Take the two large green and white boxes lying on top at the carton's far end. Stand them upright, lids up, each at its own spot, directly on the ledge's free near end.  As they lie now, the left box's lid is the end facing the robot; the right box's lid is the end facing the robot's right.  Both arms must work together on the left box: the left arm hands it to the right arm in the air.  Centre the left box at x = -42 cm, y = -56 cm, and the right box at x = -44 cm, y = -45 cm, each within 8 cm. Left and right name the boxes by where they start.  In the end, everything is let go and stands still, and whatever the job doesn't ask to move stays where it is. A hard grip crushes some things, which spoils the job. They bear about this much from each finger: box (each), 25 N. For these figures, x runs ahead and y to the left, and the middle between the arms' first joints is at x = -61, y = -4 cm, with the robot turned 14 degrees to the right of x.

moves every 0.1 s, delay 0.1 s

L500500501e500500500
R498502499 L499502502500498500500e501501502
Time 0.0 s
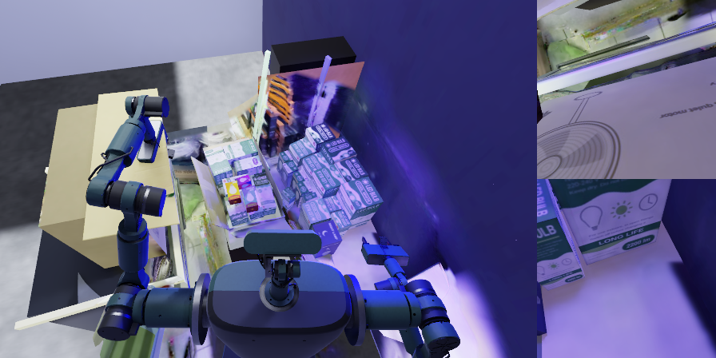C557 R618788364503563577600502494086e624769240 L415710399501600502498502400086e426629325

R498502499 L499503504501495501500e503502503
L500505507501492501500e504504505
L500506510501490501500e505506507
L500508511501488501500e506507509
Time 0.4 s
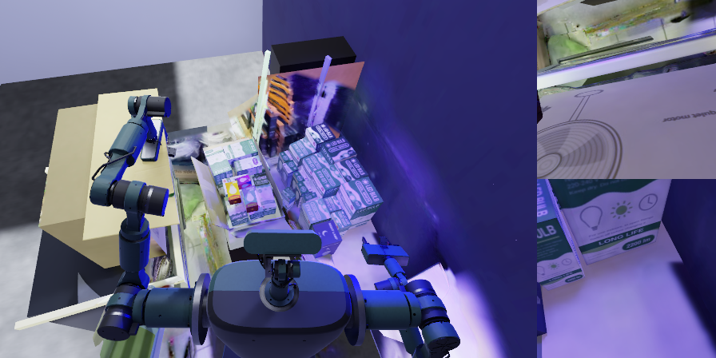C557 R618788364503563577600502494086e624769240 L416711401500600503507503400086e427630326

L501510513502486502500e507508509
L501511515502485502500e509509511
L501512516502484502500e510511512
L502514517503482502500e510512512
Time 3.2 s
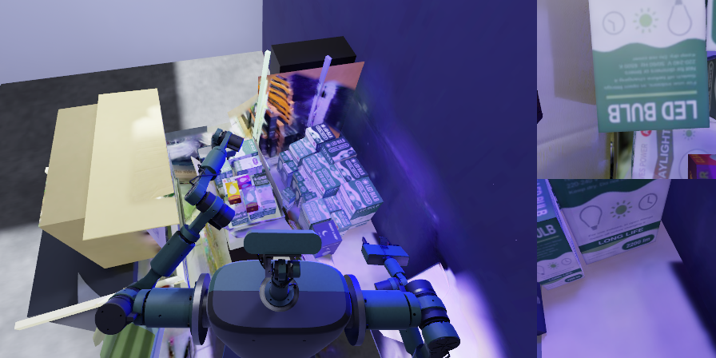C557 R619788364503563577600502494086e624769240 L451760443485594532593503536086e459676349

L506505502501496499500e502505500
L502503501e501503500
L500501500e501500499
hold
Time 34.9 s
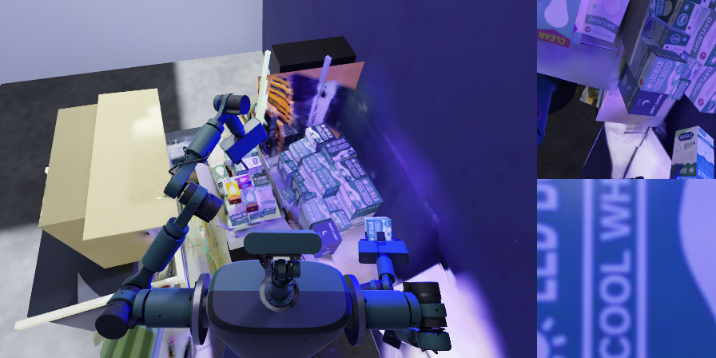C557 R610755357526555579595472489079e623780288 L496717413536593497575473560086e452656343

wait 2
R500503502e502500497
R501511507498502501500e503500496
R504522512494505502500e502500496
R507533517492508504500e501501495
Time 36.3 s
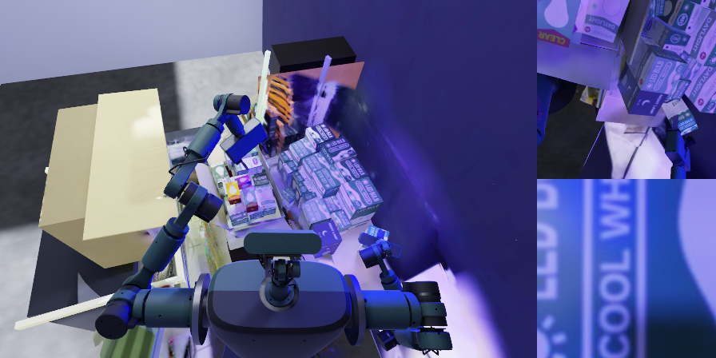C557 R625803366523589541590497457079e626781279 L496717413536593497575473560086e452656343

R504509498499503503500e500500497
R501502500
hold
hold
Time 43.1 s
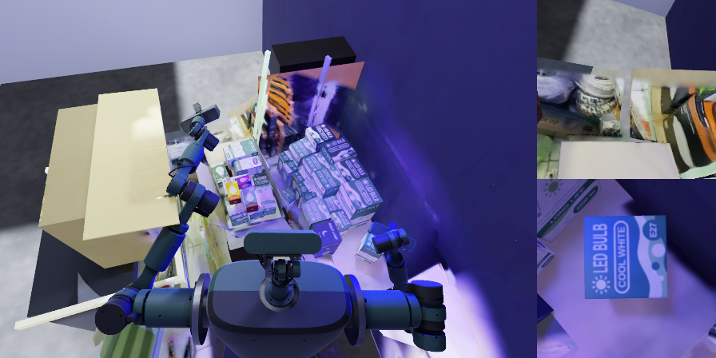C557 R625778364520590538587500451086e623778306 L436729488494550586593470523086e447673355

L511514507507518511500e496513506
L515519501504519509500e495511506
L518523495503519508500e496511505
L520528489501520509500e497512504
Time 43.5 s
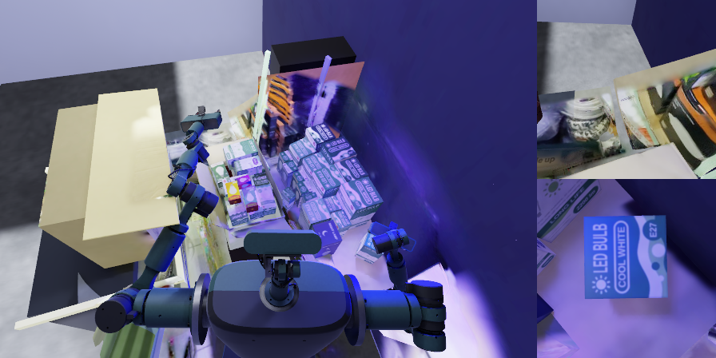C557 R625778364520590538587500451086e623778306 L441735490511541590599484495086e445679357

L522529485499518505500e497511504
L521530481498518505500e497510503
L520530479497517504500e497510503
L517530477496516503500e497510503
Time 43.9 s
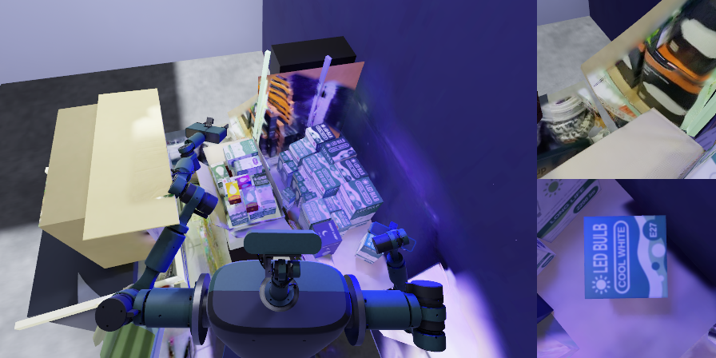C557 R625778364520590538587500451086e623778306 L451747484532544584594492468086e444683359

L515528476496514502500e498509503
L513525477496512501500e498507502
L511521479496510501500e498506502
L508517483497508501500e499505501
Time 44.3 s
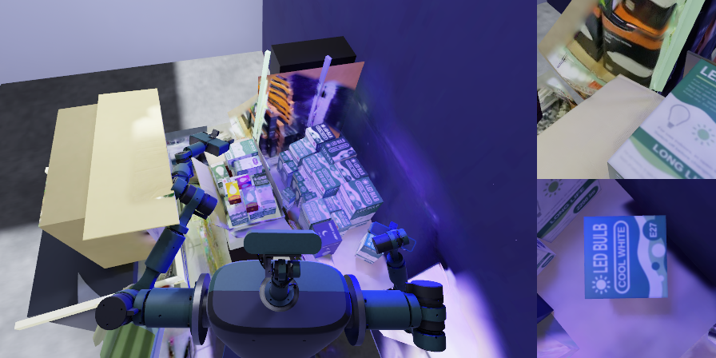C557 R625778364520590538587500451086e623778306 L457758474547549573586492450086e443686360

L506512487498506500500e499504501
L503507492498503500500e499502501
L500502498e499501500
hold
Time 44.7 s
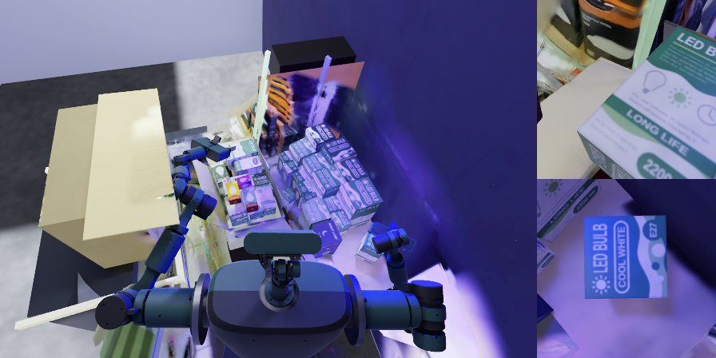C557 R625778364520590538587500451086e623778306 L459762469551552568583491445086e443687360

hold
hold
hold
L502505502499501499500
L504510505499502497500
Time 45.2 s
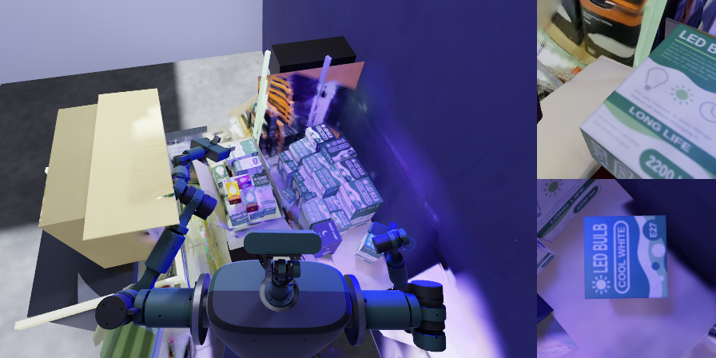C557 R625778364520590538587500451086e623778306 L459763469551552568583491445086e442688360

L503513507498502497500
L503514506498501497500
L503513506498501498500
L503510504498501498500
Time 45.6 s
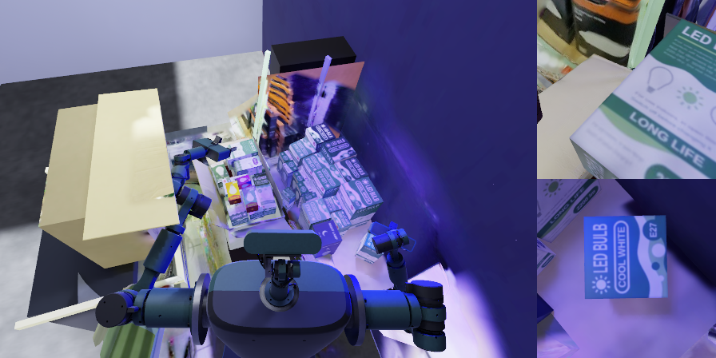C557 R625778364520590538587500451086e623778306 L461767472555552565581486443086e437694363

L502509504499501498500
L504512504499501498500
L505514503498502499500
L505513503498501499500
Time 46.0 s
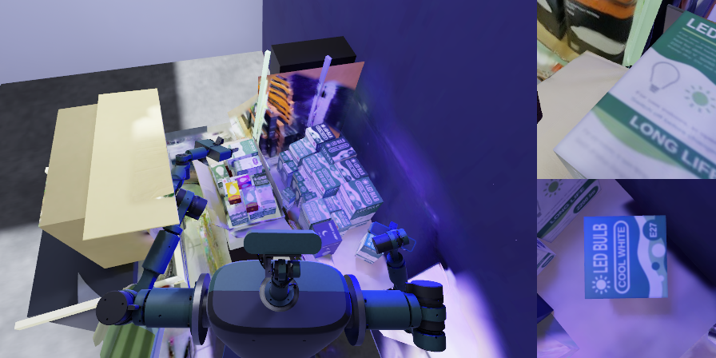C557 R625778364520590538587500451086e623778306 L462771474558551564580483442086e433699364

L505507496500503499500
L505502489500506500500
L503500491500504500500
L503500491500504500500
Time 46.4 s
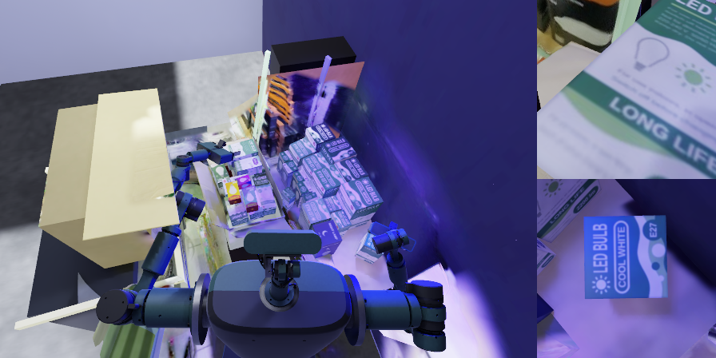C557 R625778364520590538587500451086e623778306 L464775472562552559576481438086e430703365

L503499490500504500500
L503499490500504500500
L502499491500504499500
L502499492500504500500
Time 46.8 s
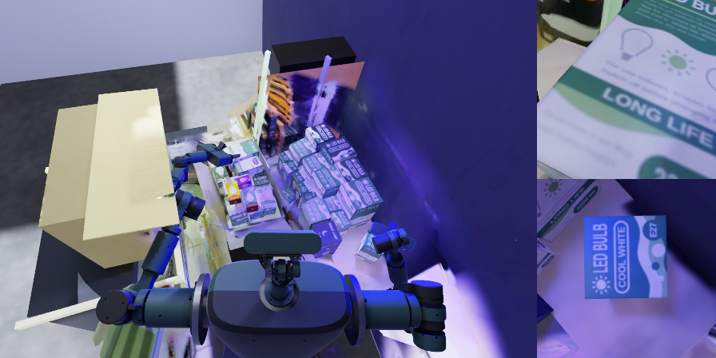C557 R625778364520590538587500451086e623778306 L465775468565552556572481433086e431701364

L502500492
L502500493500503500500
L502500494500503499500
L498495498
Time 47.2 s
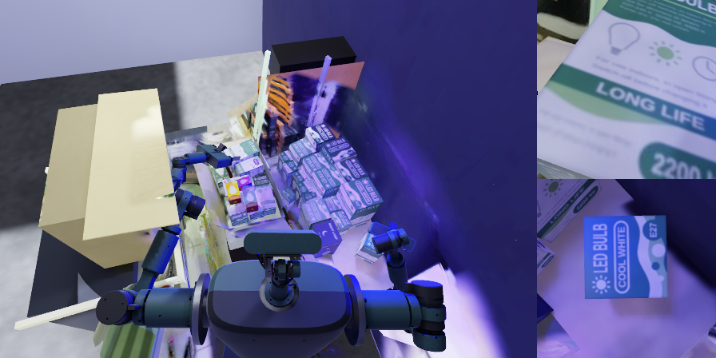C557 R625778364520590538587500451086e623778306 L466774465567552553569482430086e431700364

L495489502
L494487503
L495488502
L497493501
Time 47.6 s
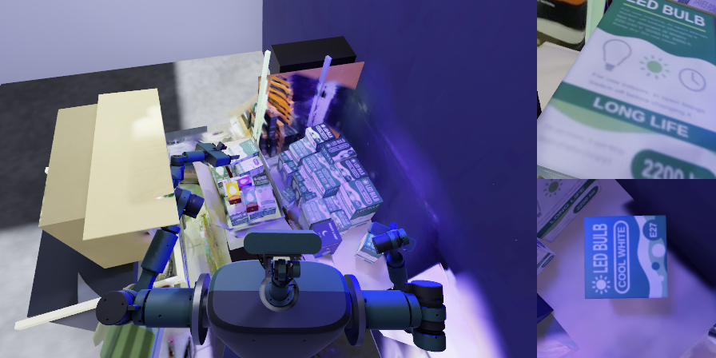C557 R625778364520590538587500451086e623778306 L465771465568551552568481429086e430698365

L499498501
hold
hold
hold
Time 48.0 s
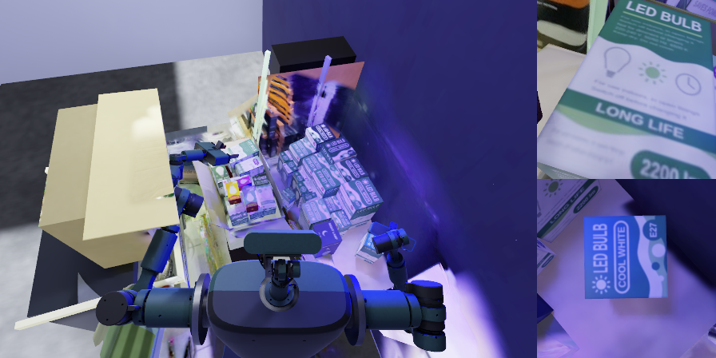C557 R625778364520590538587500451086e623778306 L464770465568551552568481430086e430698365

L499500499502502502500e503501499
L499501498507506507500e510505497
L501500496513511512500e518510495
L506498494516515514500e522513494
L510496494515515513500e520513493
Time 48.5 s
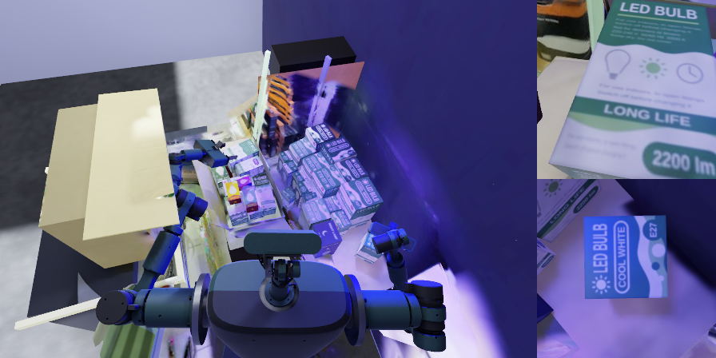C557 R625778364520590538587500451086e623778306 L464769464568552552561500420086e434700363

L508498495510510509500e514509495
L504500497503504503500e506503498
hold
hold
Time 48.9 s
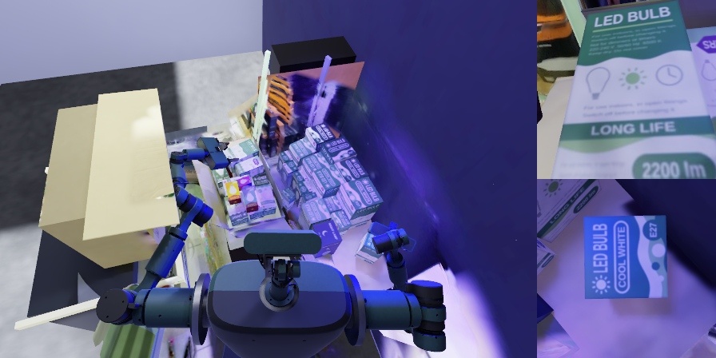C557 R625778364520590538587500451086e623778306 L466768462568553550550516415086e439703362

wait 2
L500502500
L499503500
L499504500501499501500
L499504500
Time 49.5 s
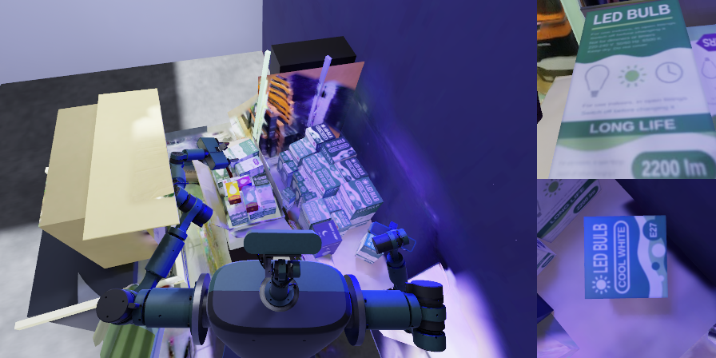C557 R625778364520590538587500451086e623778306 L466768462569553549550515415086e439703362

L500504500
L499503500
L499503500
L500502500
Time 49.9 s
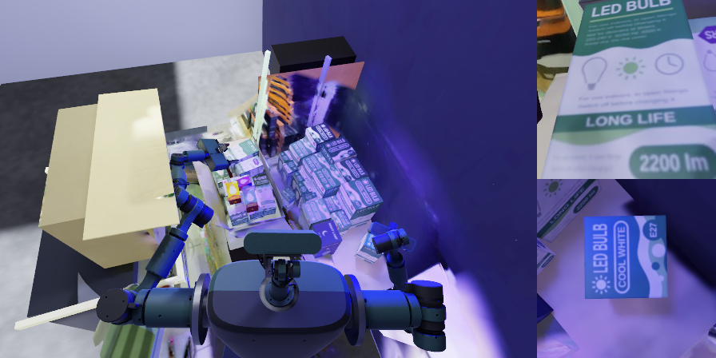C557 R625778364520590538587500451086e623778306 L466770462568554550550516415086e440704362

L500502500
L500502500
L500503500
L499503500
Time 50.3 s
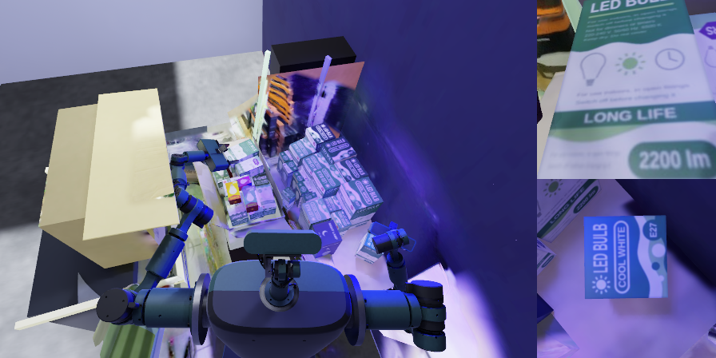C557 R625778364520590538587500451086e623778306 L466771462568554550550517415086e439704362

L500502500
L500502501
L500503501
L499503500
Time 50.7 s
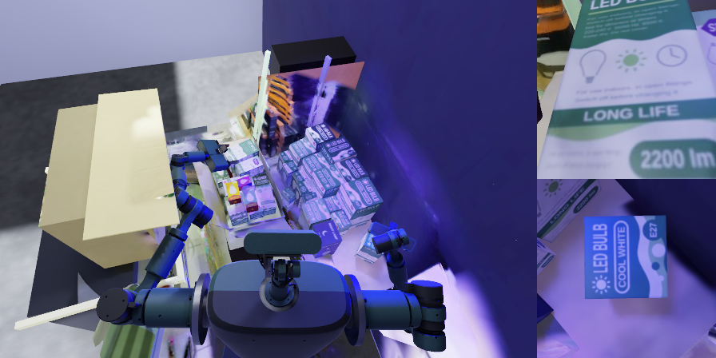C557 R625778364520590538587500451086e623778306 L466772462568554550550517415086e439705362

L499502500
L500502500
hold
hold
